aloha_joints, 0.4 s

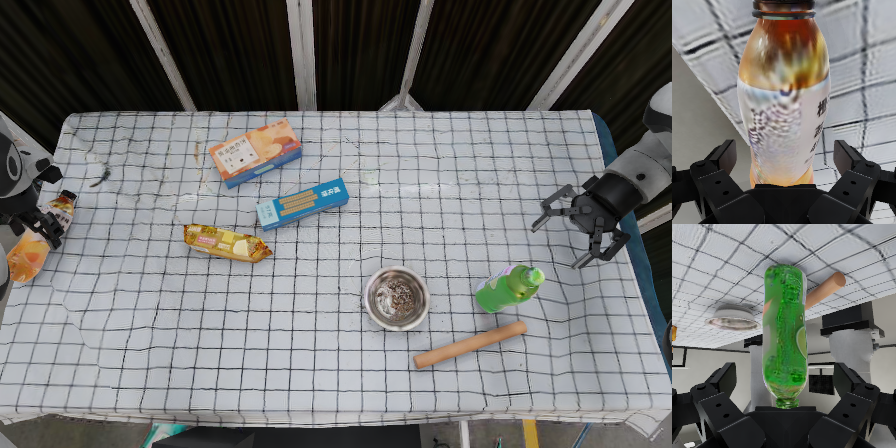R joints -38 56 21 -67 8 61 -18, 495 -379 158, -66 61 -43, -68 -73 0, 85. L joints 27 40 12 -102 13 125 -3, 423 659 39, -40 9 -91, -23 -97 0, 85. Camera 223 2 852, 36 3 -93, 12 -99 1
[0.475, 0.694, 0.211, -1.785, 0.223, 2.179, -0.059, 1.00, -0.658, 0.980, 0.366, -1.168, 0.139, 1.073, -0.314, 1.00]

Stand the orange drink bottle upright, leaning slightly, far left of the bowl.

[0.481, 0.713, 0.213, -1.791, 0.224, 2.205, -0.058, 0.53, -0.658, 0.980, 0.366, -1.168, 0.139, 1.073, -0.314, 1.00]
